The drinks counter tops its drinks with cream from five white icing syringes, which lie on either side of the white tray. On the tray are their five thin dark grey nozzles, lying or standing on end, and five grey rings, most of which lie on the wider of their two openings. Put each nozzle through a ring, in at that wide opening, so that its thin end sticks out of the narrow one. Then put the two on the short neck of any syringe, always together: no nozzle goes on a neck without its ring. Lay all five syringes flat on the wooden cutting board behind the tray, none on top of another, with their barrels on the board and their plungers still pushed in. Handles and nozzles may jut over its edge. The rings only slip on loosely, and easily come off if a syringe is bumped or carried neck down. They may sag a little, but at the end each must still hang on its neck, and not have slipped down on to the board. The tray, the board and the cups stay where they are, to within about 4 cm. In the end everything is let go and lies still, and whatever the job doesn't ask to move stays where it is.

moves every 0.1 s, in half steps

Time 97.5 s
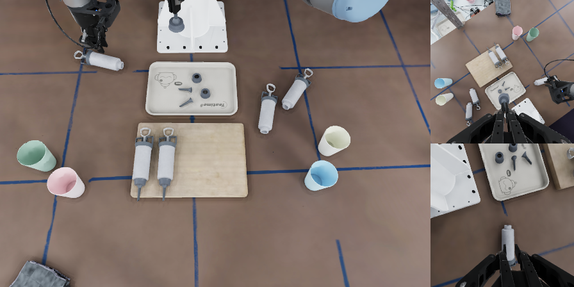C566 R412681415501600499475499403025 L482603372501600500415501553006

R495516501
R498508499
hold
hold
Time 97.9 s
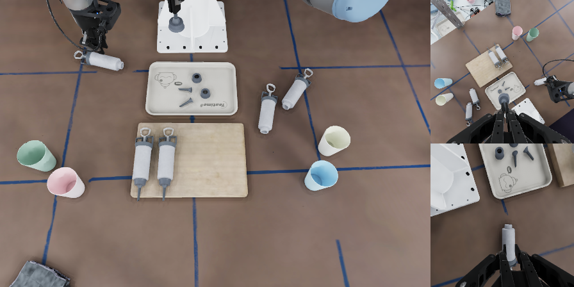C566 R412682416500600500475500403025 L482603372500600500415501553006

hold
hold
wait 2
R500498500500500500537
R499498502500500500537
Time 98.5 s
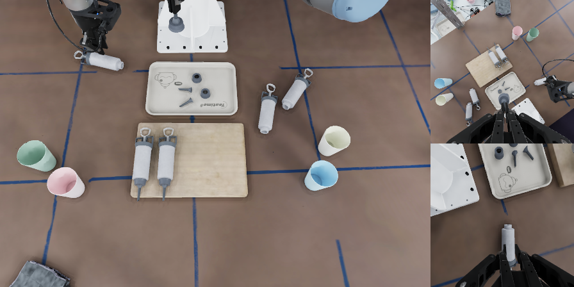C566 R412682415500600500475500403025 L482603372500600500415501553006

R500508500500498500537
R500518500500498500537
R500546500500498500528
R503572499498498499512
